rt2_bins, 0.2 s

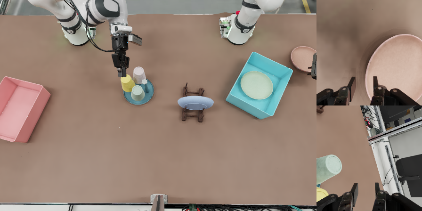R 420 -167 243, 90 4 -44, 44 -25 86, 32. L 289 902 47, -34 5 -94, -93 12 35, 31. Camera 866 22 1032, -34 -2 -94, -1 100 -2

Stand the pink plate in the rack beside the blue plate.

0 128 128 128 129 128 129 161 128 128 128 128 128 128 163
